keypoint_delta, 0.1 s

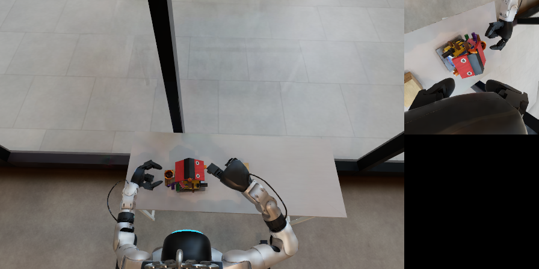R 60 793 248, -51 82 27, -77 -57 29, 47, tips -22 58 131, -24 112 125, -51 43 53. L -162 992 313, 100 0 10, -10 0 100, 48, tips 21 50 128, 18 102 126, 47 33 51. Camera 1110, 1 89 45, 100 -2 0

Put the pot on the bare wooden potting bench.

R500500500504503498495496502t500500500i500499500m500500500 L481497498499498506501498495t500501500i500499500
